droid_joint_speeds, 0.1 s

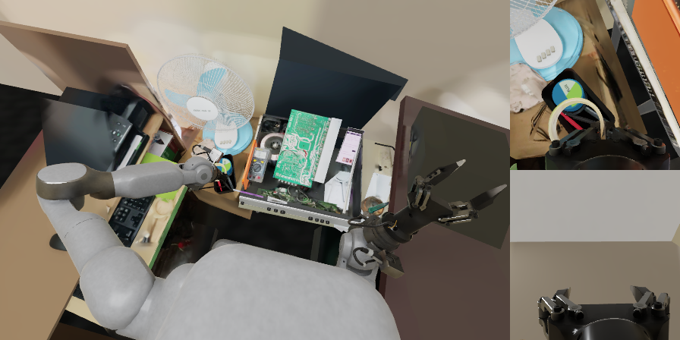R joints -76 81 37 139 8 27 23, 333 -345 620, 43 -33 84, -18 -94 -28, 88. L joints -1 -34 69 -103 -105 30 -37, 452 212 -30, 33 -11 -94, -31 -95 0, 5. Camera 100 -7 1028, 36 8 -93, 23 -97 0

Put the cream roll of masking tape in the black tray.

[0.00, 0.00, 0.00, 0.00, 0.00, 0.00, 0.00, 0.00, 0.20, -0.26, 0.08, 0.38, 0.19, -0.21, 0.17, 1.00]
